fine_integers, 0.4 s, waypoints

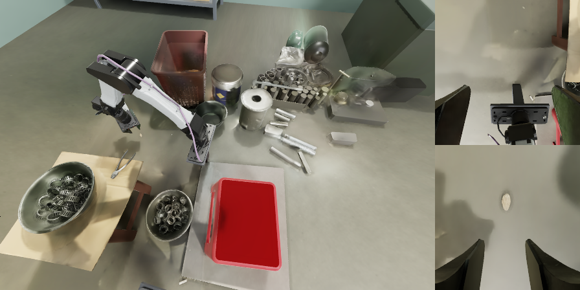R 431 -360 91, 27 -26 -93, -70 -71 0, 43. L 270 351 510, 46 -1 -89, 0 -100 1, 87. Camera -150 0 811, 11 -46 -88, -97 -24 0
43118,-36015,9134,27265,-11240,5297,4253,27000,35110,51011,30444,84,7474,8700

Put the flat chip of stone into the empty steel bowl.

43622,-37250,7733,26856,-11462,5706,4232,26993,35104,51020,30440,83,7476,8700
